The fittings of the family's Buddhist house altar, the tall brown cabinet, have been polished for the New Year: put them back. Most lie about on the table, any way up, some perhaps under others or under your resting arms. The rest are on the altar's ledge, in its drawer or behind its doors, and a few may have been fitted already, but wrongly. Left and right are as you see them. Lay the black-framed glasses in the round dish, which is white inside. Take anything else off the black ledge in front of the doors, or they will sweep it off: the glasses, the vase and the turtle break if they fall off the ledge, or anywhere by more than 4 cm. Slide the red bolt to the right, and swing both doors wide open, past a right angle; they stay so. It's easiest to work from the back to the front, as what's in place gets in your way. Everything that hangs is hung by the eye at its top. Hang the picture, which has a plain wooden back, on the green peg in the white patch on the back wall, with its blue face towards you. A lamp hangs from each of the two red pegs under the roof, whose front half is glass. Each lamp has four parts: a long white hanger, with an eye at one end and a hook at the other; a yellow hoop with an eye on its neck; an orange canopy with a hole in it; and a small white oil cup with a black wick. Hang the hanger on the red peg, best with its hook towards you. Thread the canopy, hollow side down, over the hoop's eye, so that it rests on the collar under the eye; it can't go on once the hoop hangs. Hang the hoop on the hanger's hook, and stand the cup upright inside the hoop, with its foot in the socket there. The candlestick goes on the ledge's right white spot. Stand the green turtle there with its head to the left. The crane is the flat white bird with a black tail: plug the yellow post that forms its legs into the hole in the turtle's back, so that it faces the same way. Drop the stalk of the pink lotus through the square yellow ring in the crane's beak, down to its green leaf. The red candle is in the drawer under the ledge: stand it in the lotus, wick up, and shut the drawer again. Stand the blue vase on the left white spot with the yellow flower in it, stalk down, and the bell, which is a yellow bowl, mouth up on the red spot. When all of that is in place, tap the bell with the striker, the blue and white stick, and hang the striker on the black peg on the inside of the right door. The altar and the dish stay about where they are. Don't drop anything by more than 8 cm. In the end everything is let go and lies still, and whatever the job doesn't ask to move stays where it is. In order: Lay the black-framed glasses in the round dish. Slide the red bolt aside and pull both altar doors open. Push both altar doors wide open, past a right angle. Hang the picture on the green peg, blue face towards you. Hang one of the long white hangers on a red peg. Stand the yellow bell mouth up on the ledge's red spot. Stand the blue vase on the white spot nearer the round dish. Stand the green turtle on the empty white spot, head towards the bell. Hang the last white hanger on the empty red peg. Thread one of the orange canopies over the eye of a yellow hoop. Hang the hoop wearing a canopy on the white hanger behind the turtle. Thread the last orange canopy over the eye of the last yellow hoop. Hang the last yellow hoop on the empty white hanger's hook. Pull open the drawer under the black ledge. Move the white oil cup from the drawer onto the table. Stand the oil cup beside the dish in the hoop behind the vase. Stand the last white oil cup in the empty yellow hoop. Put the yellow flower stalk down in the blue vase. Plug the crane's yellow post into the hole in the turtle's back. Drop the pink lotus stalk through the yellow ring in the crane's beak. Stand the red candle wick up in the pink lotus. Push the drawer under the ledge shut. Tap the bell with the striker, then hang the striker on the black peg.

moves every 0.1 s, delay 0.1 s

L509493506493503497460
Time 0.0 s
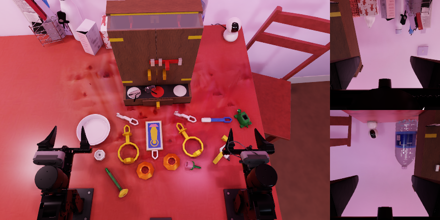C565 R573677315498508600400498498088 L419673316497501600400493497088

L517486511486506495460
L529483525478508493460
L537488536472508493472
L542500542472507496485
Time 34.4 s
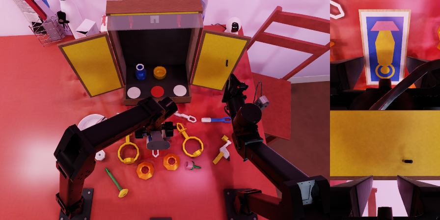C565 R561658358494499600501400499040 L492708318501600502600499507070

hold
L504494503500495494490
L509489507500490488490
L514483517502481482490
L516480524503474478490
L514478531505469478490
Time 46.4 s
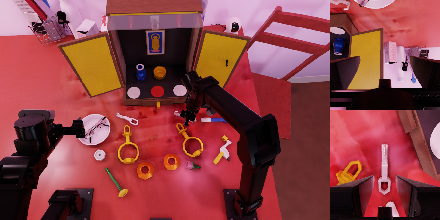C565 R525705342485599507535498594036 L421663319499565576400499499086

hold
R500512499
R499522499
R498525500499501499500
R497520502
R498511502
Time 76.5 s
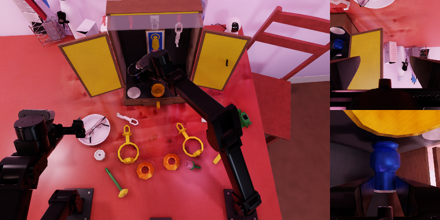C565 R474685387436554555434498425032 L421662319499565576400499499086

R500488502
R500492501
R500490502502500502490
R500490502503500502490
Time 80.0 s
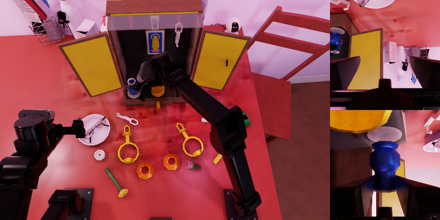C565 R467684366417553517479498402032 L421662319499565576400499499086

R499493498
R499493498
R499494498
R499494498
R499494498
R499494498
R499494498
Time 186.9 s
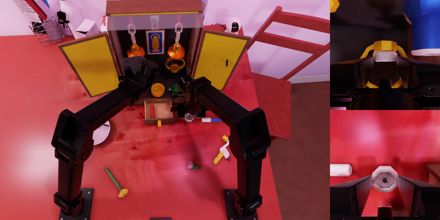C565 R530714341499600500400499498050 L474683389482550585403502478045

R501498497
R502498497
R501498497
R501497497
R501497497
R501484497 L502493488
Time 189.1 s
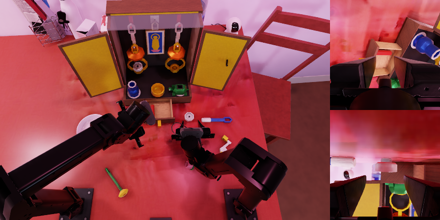C565 R530708335498538592400502497062 L474685326507585552459455579032

R500496500 L484520442485536515500
R501497499 L482521443485536513500
R500497499 L480521443484536511500
R500497499 L479522444484537509500
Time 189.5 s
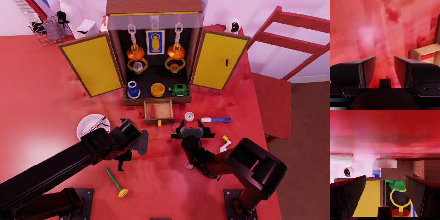C565 R530707335498536593400500498062 L468692305508594532504467594032

R500497499 L478523444483538508500
R500497499 L478524446483538506500
R500497499 L479525448483538503500
R500497499 L483523459486532500500
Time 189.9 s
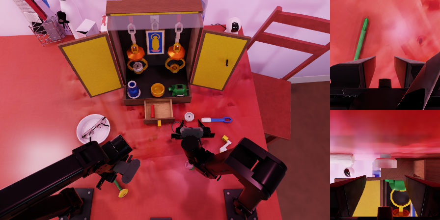C565 R530707335498536593400500498062 L459701283508599507553490584032

R500497499 L488520468488527499500
R500498500 L494511482493516499500
L499504491496507498500
L500500495498502499500
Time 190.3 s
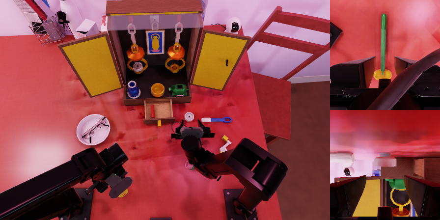C565 R530706335498535594400500498062 L455707274507600494573499568032

L499500495
L499501495
L499501495
L498500495
L498500495
L498501495
L498501495
L498501495
L498501496
L499500496
L499500496
L499500496
L499500496
L499500496
L499500496
L499500497
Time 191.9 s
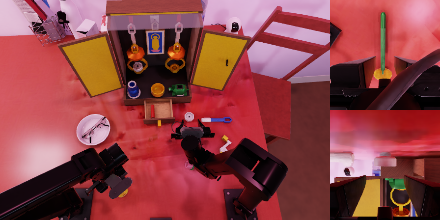C565 R530706335498535594400500498062 L455707274508599493574499567032

hold
hold
hold
R500507508 L501511499
R500514515 L501522498
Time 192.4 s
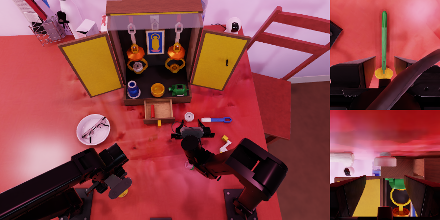C565 R530706335498535594400500498062 L455707273508599492574499567032

R498515517 L503523499
R496511516502498501500 L504519501
R497505510 L504510502
R498501504 L503504502
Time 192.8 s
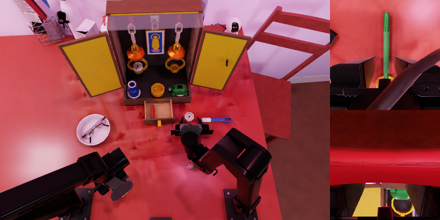C565 R531712341499535594400501499062 L455716272507599491575500566032

R497499501 L502500502
R497501501
R498501501500499500460 L501500501500500499469
R498501501500499500460 L501500501500500499469
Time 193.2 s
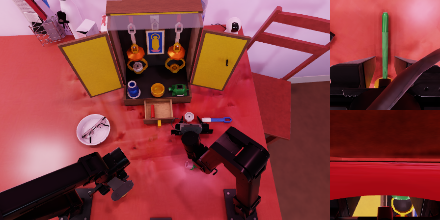C565 R530712342499534594400500498055 L455716273508599492575500566025

R498500500500499501460 L501500501500499499483
R498500500500499501461 L501500501500499500493
R498501500500499501461 L501500501500500500493
R498501500500499501461 L501500501500500500493
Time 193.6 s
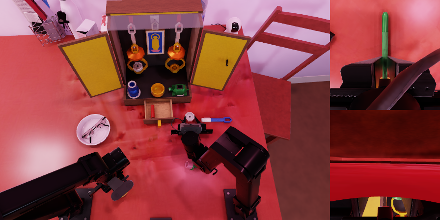C565 R530712342499534594400501498040 L455716273508599491575500566009

R498483500 L501483501
R498465500 L500465501
R498473500 L500472500
R499495500 L497490498
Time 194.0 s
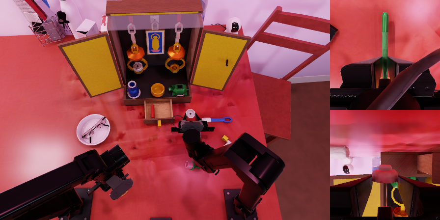C565 R530703342498532595400499498040 L456709273509599492575498566009

R499506499497499499490 L498499499
R498502500
R498501500
R498500501
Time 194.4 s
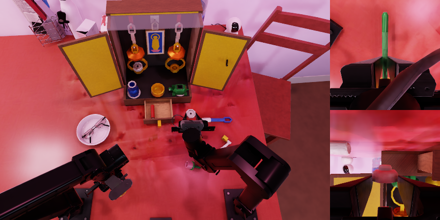C565 R530703341498535594400501498040 L455708272508599491575500566009

R498499501
R498499501
R498500501
R498500501
R498500501
R498500501
R498500501
R498500501
R498500501
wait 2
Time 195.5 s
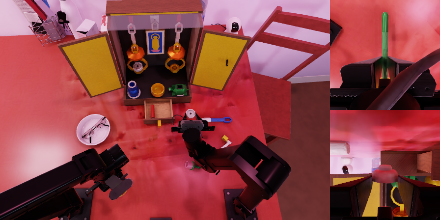C565 R530703341498535594400500498040 L456707273508599491575500566009

hold
R495489504502499502490 L508495509504494497493
R492478508503498503490 L516491518508489494493
R486465514504497505490 L526486534513480489493
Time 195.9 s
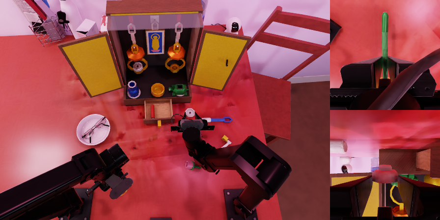C565 R530702342497534594400499497040 L456707273509599492574499567009

R483459518503497505490 L532484546517473486493
R480459524502498503490 L533482554518469484493
R479464527501499502490 L531481556518468483493
R479473533499501499490 L527478557518468481493
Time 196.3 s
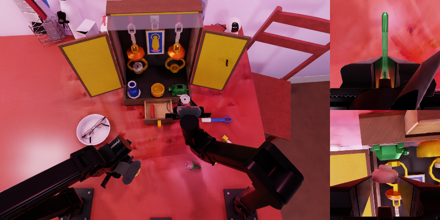C565 R522685351492527596401491494040 L467701290524595518545472585009

R480480539498502498490 L525474558518468479493
R486493544495504495490 L522471558517469477493
R491500548493505493490 L519469558516470476493
R498507540492504492490 L515466556516470475493
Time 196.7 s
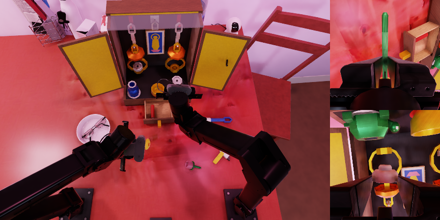C565 R514676365494527596400491497040 L475694308531584544508451587009

R503510531493503492490 L512464555516470474493
R502508516495502494490 L508462553516471473493
R500505504497500497490 L504461551516472472493
R499502499 L500460548517473470493
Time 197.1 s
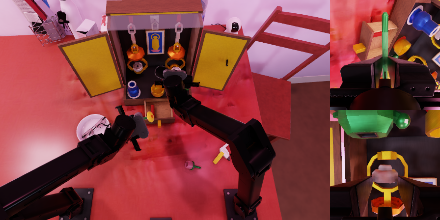C565 R514679378501535594400498502040 L479683329531562572459441569009

L497459547517474469493
L493460544517475469493
L490461541517475468493
L486463539517476467493
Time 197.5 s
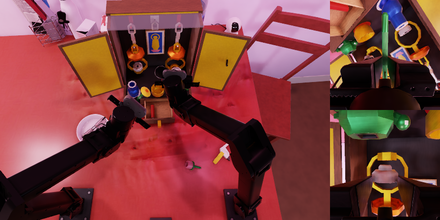C565 R514679378501535593400498502040 L477671346522538590422451540009

L484465537518477467493
L482471535518478467493
L481477534519478467493
L486490530516482473493
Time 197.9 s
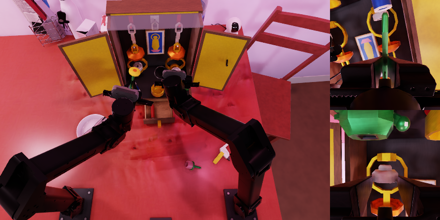C565 R514679378501536593400499502040 L473663358508517598404475512009

L492501526513486480493
L496501514508492489493
L496497505504496494493
L497493500503498496493
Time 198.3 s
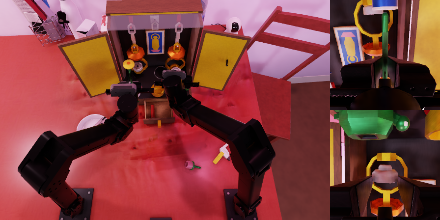C565 R514679378501536593400499502040 L469664368493503600400497493009

L498496500502498497493
L498496500502498498493
L498497500
L498497499
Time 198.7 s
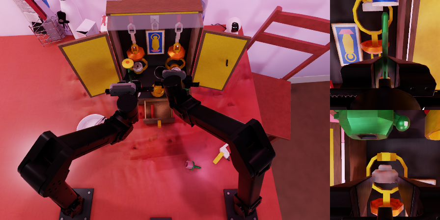C565 R514679378501536593400499502040 L469663368492502600400499492009

L498498499
L498498499
L498498499
L499498499
L499498499
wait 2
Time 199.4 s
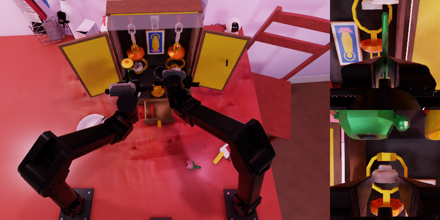C565 R514679378501536593400499502040 L469662368491501600400500491009

hold
hold
hold
hold
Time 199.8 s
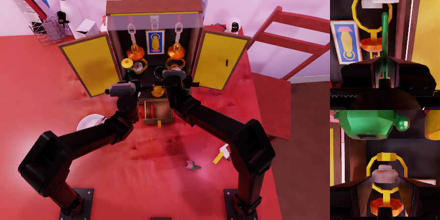C565 R514679378501536593400499502040 L469662368491500600400501491009

L500504500
L500507500
L500507500499500501493
L500506500
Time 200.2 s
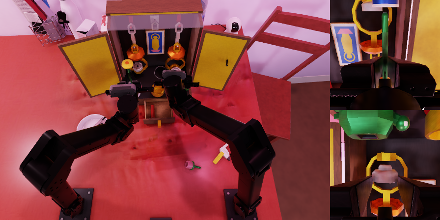C565 R514679378501536593400499502040 L469663368491501600400501491009

L500506499
L500506499
L500506500
L500507500
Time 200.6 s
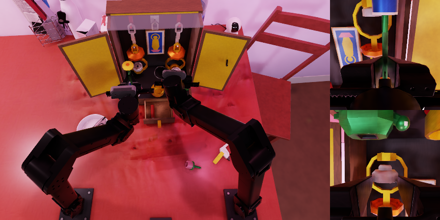C565 R514679378501536593400499502040 L469666368491501600400500491009

L500506500
L500505500
L500506500
L500507500
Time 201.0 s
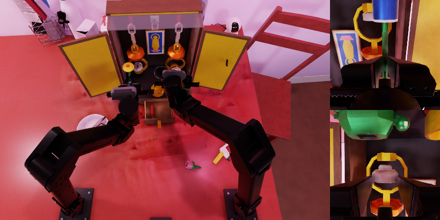C565 R514679378501536593400499502040 L469668368491501600400500491009

L500507500
L500507500
L500506500
L500505500
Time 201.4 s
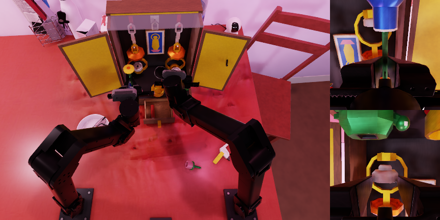C565 R514679378501536593400499502040 L469671368491501600400500491009

L500506500
L500506500
L500507500
L500507500
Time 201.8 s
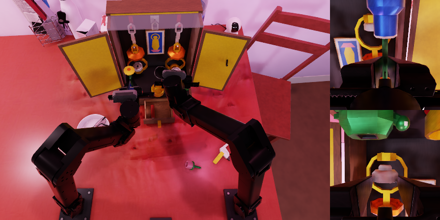C565 R514679378501536593400499502040 L469673368491501600400500491009

L500506499
L500506499
L500507500
L499507500
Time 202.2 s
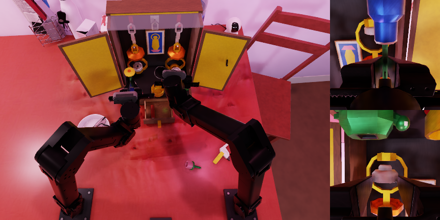C565 R514679378501536593400499502040 L469675368491501600400500491009

L499506500
L499506500
L500506500
L500504500
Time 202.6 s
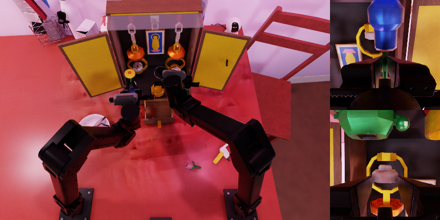C565 R514679378501536593400499502040 L469677368491501600400500491009

hold
hold
hold
R500500503
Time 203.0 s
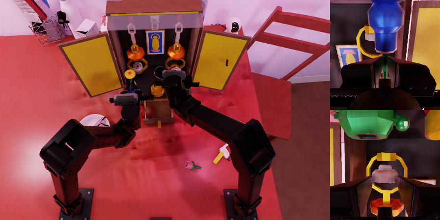C565 R514679378501536593400499502040 L469678368491501600400500491009

R500500506
R500501507
R502502508
R502502508
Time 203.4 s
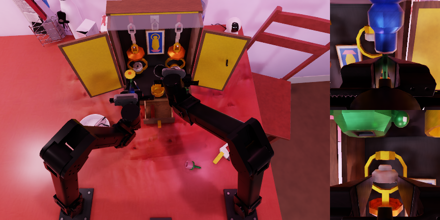C565 R514679380501535594400499501040 L469678368491501600400500491009

R501502507
R501502507
R501502508
R501502507
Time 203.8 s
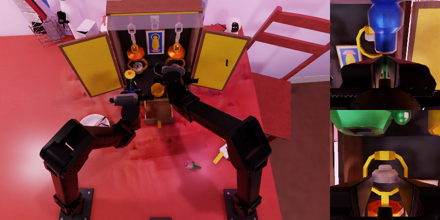C565 R513679382501535594400499501040 L469678368491501600400500491009

R501502507
R501502508
R502502507
R501503507
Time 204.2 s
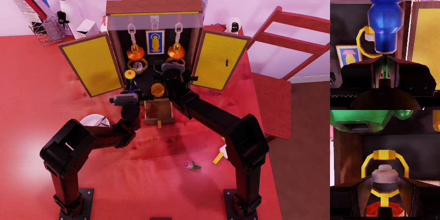C565 R513679385501535594400499501040 L469678368491501600400500491009

R500503508
R501503507
R502504507
R501504508
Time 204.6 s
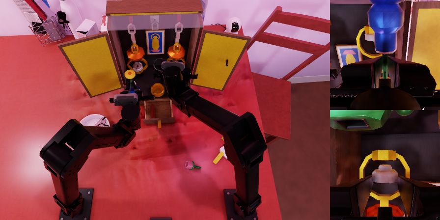C565 R513679387501535594400499501040 L469678368491501600400500491009

R501504507
R501506504
R501509502
R501509501
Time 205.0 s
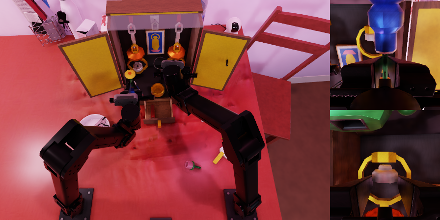C565 R513680389501536593400499502040 L469678368491501600400500491009

R501509501
R501510500
R502510500
R502510500
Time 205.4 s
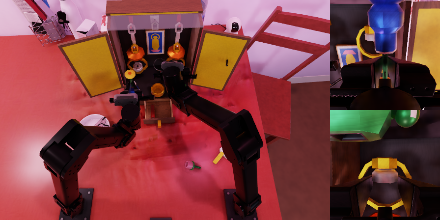C565 R513682389501536593400499501040 L469678368491501600400500491009

R501510501
R501511500
R502511499
R503511499
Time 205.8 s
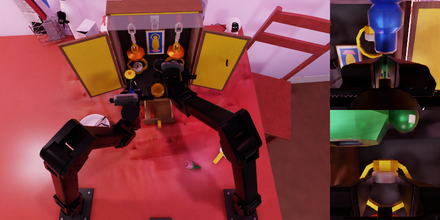C565 R513683390501534594400498501040 L469678368491501600400500491009

R502511499
R502511499
R503511499
R500500500500500500490
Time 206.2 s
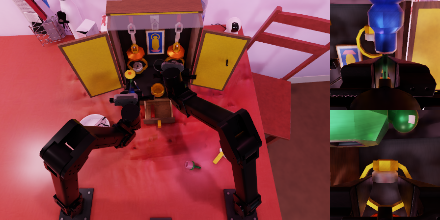C565 R513683390500533594400497501040 L469678368491501600400500491009

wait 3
R500502500500500500514 L500500500500500500516
R500501500500500500510 L500500500500500500516
R500501500500500500508 L500500500500500500512
hold
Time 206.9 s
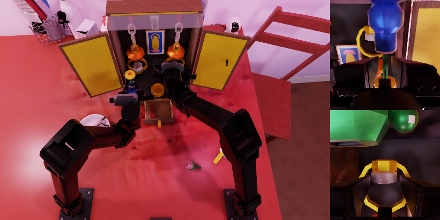C565 R513683390500533594400497501049 L469678368491501600400500491022

hold
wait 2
R500497488 L501500489
R500493476 L501500477
R501490466497499500488 L503499470
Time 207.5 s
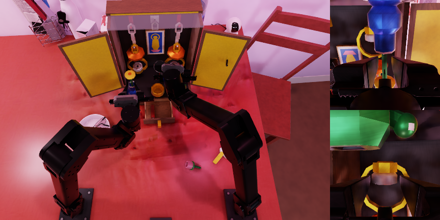C565 R513683387500534594400498501049 L469679365491502600400500491024

R504490463494499501488 L502497470
R515505458485498501493 L502498470
R522519453477497502500 L502498470
R528526453472499503500 L501498482
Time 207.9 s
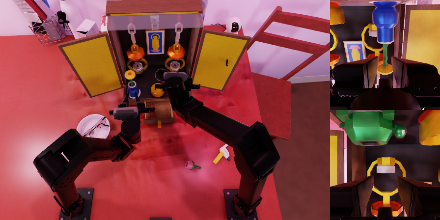C565 R514680375498541591400497498038 L470679355491501600400500491024

R531527453472501505500 L499497494
R533527453473504506500 L499498500
R533526452473505506500
R532522451474508506500
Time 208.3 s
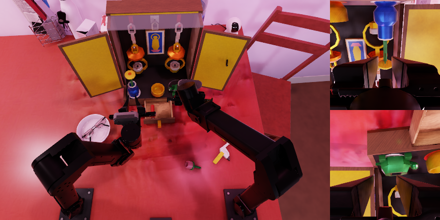C565 R526690356495572570400491501038 L471679351491501600400500491024

R532520450475509507500
R532519449475511507500
R533517449475513507500
R531515447476515506500
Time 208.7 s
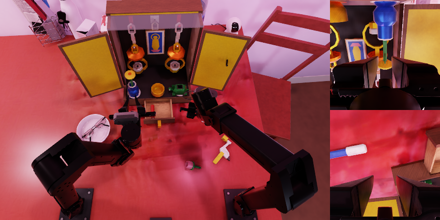C565 R538697338494589545403485517038 L470679351491501600400500491024

R531514445476516506500
R529512445476517507500
R529511444476518507500
R527511444477520507500
